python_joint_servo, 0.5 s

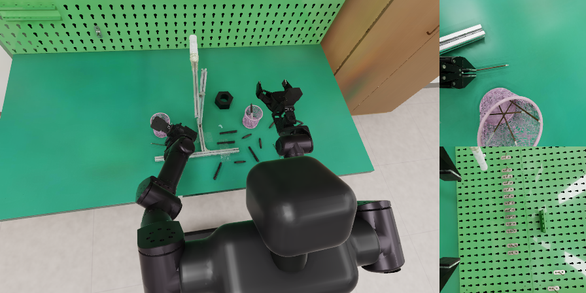R joints -12 -3 1 -86 -9 5 2, 662 -228 325, 100 8 4, 8 -99 -9, 112. L joints -33 9 -41 -47 90 -5 71, 539 224 33, 23 39 -89, 88 -47 2, 2. Camera 7 184 1154, 40 -17 -90, -15 -98 11
right.servo_j([-0.210, -0.049, 0.020, -1.494, -0.157, 0.095, 0.026])
right.gripper.move(0.112)
left.servo_j([-0.577, 0.153, -0.710, -0.828, 1.574, -0.087, 1.233])
left.gripper.move(0.002)

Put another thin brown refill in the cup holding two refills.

left.servo_j([-0.465, 0.269, -0.510, -1.357, 1.779, -0.348, 1.353])
left.gripper.move(0.000)
